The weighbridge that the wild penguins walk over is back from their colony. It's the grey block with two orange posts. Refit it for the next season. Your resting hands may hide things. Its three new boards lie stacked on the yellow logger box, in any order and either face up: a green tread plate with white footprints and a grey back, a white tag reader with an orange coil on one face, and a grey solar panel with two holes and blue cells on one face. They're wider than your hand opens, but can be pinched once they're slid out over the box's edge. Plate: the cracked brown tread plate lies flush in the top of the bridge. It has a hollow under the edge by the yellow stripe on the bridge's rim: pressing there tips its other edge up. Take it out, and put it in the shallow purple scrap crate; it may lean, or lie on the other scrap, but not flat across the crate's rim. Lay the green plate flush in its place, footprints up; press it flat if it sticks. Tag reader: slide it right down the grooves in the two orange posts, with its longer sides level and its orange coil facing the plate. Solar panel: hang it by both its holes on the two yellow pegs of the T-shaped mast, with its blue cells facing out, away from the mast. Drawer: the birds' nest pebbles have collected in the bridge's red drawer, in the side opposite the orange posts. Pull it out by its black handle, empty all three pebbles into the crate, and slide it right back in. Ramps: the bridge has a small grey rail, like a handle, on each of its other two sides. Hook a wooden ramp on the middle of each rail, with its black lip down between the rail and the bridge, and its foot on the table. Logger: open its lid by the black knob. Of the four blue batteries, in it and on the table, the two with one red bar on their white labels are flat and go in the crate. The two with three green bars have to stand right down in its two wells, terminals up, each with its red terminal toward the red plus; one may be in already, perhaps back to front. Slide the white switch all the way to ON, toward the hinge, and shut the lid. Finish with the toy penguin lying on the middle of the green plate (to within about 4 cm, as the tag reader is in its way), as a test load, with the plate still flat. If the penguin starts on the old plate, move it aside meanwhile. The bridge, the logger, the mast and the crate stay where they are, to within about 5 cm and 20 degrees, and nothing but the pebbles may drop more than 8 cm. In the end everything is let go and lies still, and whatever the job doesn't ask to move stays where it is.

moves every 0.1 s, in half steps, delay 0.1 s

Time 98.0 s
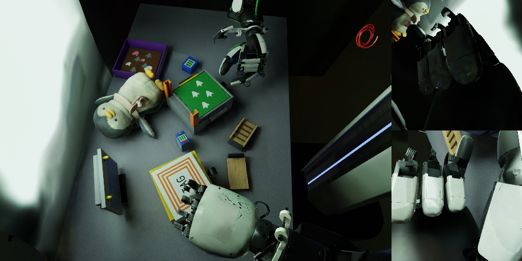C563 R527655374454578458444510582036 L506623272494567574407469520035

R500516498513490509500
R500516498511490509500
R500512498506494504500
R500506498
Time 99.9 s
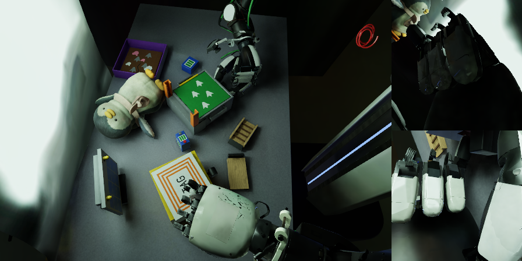C563 R522662371452579461438500578036 L506623272494567574407469520035

R498502498500500500461
R500500498498500500461
R500500498498500500478
R500500498500500500487
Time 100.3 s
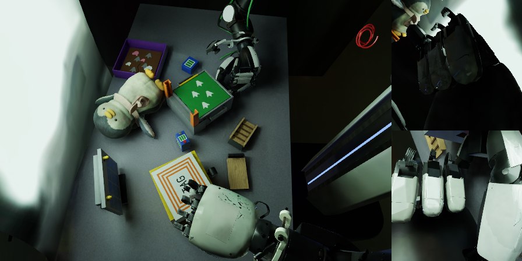C563 R522663370452579461438500578017 L506623272494567574407469520035

R500500500500500500487
R500500500500500500487
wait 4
R521500517
R542500533
R557500543
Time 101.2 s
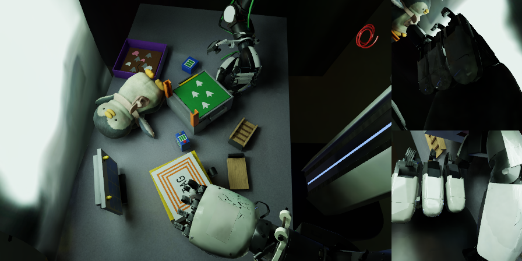C563 R523663371451578461438500579017 L506623272494567574407469520035

R561498548
R563498548
R563496550
R542486558508510496490
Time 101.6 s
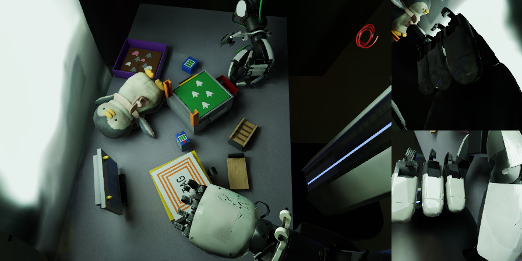C563 R535663380451578461438500578017 L506623272494567574407469520035

R522478565516518495490
R490466567522526499490
R472458566526530498490
R458452561524532501490
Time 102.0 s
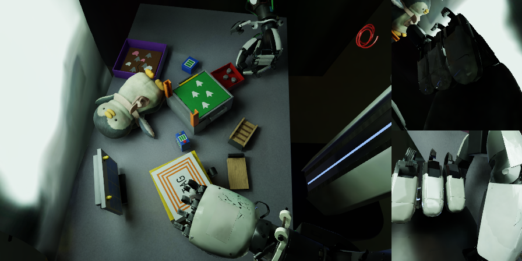C563 R539661391451584476448493585017 L506623272494567574407469520035

R451450557522532505490
R462462536514522505490
R455464523504518508490
R443464516500522508490
